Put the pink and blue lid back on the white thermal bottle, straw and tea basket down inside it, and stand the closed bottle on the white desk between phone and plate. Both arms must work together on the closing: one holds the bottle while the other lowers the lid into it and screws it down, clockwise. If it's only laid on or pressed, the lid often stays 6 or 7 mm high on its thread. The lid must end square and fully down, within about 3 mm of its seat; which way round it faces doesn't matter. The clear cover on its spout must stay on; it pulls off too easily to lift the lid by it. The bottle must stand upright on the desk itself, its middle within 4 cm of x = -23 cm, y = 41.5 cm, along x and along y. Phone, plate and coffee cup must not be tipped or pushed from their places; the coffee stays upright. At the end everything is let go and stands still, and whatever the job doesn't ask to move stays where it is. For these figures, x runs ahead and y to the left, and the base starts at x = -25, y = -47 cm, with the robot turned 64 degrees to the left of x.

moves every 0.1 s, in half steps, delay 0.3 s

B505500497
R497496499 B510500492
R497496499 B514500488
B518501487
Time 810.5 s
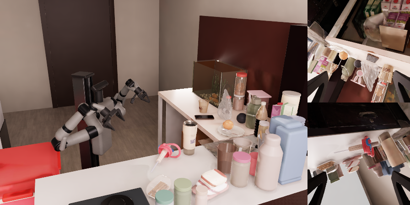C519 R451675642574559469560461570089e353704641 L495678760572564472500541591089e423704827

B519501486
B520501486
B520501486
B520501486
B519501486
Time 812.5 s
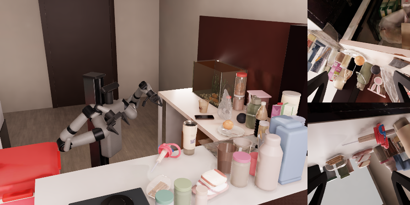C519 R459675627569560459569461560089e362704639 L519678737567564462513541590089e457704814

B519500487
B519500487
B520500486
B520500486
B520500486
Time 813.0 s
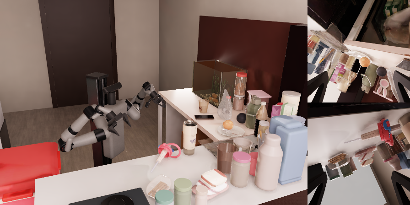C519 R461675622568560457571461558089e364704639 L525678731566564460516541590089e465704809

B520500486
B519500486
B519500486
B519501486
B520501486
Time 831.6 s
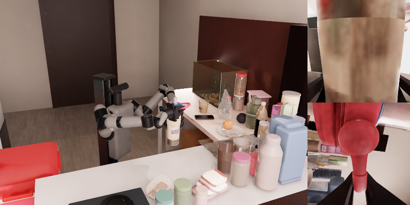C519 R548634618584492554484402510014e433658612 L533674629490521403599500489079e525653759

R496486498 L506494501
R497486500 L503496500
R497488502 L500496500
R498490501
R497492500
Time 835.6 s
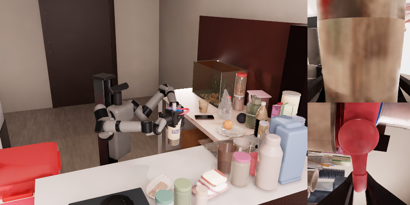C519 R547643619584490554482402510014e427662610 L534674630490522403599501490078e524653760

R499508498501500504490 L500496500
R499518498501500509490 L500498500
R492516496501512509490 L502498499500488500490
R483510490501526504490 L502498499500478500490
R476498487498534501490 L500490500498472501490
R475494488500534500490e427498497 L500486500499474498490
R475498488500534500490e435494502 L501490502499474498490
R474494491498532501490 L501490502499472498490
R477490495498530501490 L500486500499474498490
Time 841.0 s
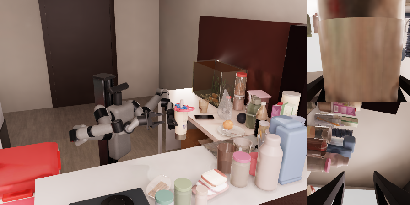C519 R516643602598494517492401514039e390676613 L551675653554522419583500555078e517669780

R459486490500486500500 L534502552502486499490
R451484483499486498500 L546500568500482500490
R468488486500494497500 L531494544500488500490
R489492495 L530496542500488500490
R499492498 L537496552500486500490
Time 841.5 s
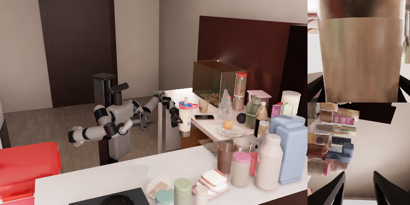C519 R506641599596494527490401513039e388678614 L560675666563522426576501565078e512676787

R500494500 L549496569499482498490
R499494498 L534494547499488498490
R499494498 L532492546500488500490
R500494500 L537494555500486500490
R500496500 L549494569499482498490
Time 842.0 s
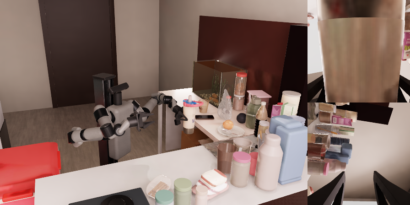C519 R504641598596493527489401512039e388679614 L568676677571522433569501573078e507683792

L534494547499488498490
L530496545500488500490
L535496553500486500490
L549496569500482500490
L534494547500488500490
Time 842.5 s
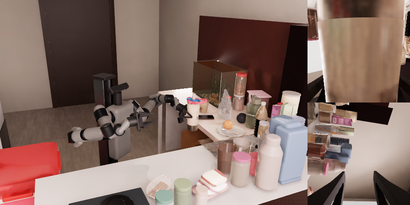C519 R504640598596493527489401512039e388678614 L575676688577522440561500579078e503687794

L528496544500490500490
L534498552500486500490
L547498570498482501490
L531498547500488500490
L530502545501490502490
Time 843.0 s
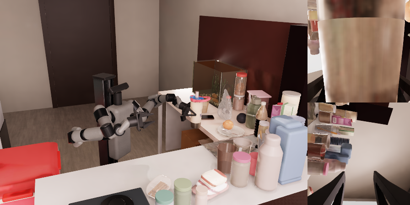C519 R504640598596493527489401512039e388678614 L584676700583521449552501585078e501690796

L533504553501488502490
L545502566501482502490
L530500545500488500490e499516498
L527500542500490500490e500514497
L529488551500488497490
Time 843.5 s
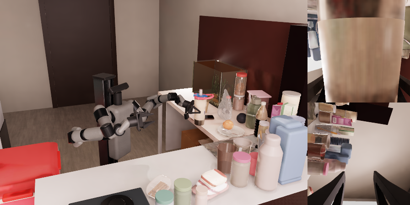C519 R504640598596493527489401512039e388678614 L593676714589521459542501591078e498693797

L536478561499484496490
L527488542500490500490
L526496540501490502490
L533500550503488500490
L545496566502484499490
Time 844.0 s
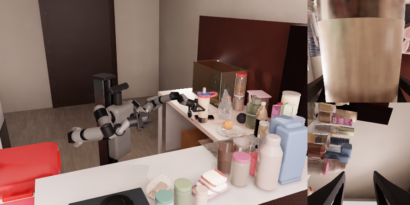C519 R504640598596493527489401512039e388678614 L601676726593521469531501595078e498696797

L526496540500490500490
L528506532500492500490
L537512538500490500490e509504496
L544516548500488500490e511504495
L532510528499492498490
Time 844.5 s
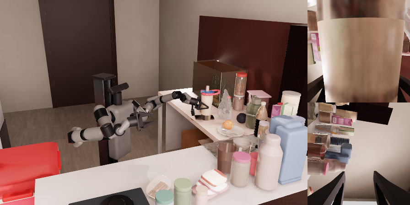C519 R504640598596493527489401512039e388678614 L609677737595521478522501598078e498696797

L524504510
L519516496
L514516492
R500496500 L513510498
R500496500 L510506497
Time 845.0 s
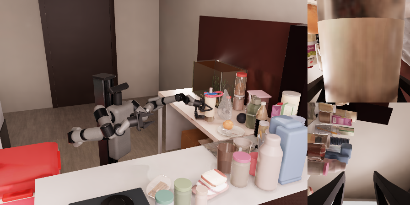C519 R504640598596493527489401512039e388678614 L617684743596522484516501599078e499697796

L508502497
L503504498
L502506499
L500512497
L500516497
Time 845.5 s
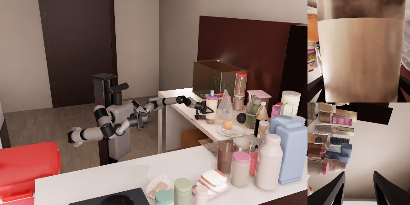C519 R504640598596493527489401512039e388678614 L619687743597521485516501599078e500696796

L500514497
L498512497
L498512497
L498510497
L498510497
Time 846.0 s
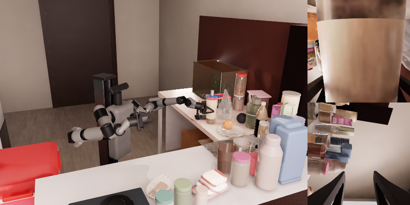C519 R504640598596493527489401512039e388678614 L619687743597519485515501599078e500696796

L498512497
L499508498
L500508500
L499508498
L499508498
L500506500
L500506500
L499504498
L500504500
L500504500
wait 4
L500502500501500502514
L500502500501500502512
L500502500501500502511
L500480500
L500468500498500494500
L500474500
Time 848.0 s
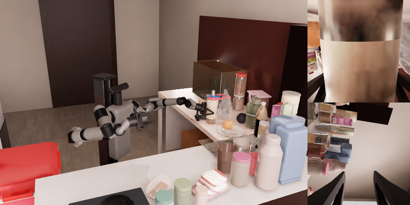C519 R504640598596493527489401512039e388678614 L619693743596523485516500599088e500697796

L500486500
L478488503
L454484508
L435484512
L433498516
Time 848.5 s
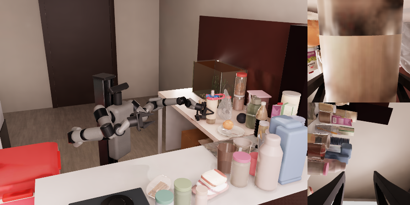C519 R504640598596493527489401512039e388678614 L618688743597521484516500599088e498698797

L440496516
L468498510e479528495
L458478513e483526493
L434446515
L452444512
